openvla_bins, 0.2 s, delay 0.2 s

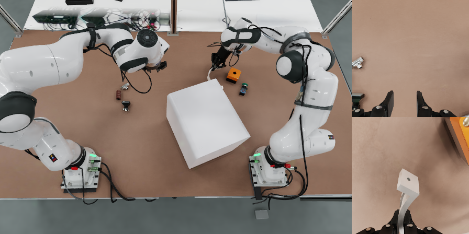R 250 -328 1298, -37 55 75, 54 78 -31, 10. L -115 -246 1001, -5 6 100, 100 -6 5, 34. Camera 1130, 2 -40 -92

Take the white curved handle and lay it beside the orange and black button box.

129 130 134 128 128 127 0 128 128 128 128 128 128 98
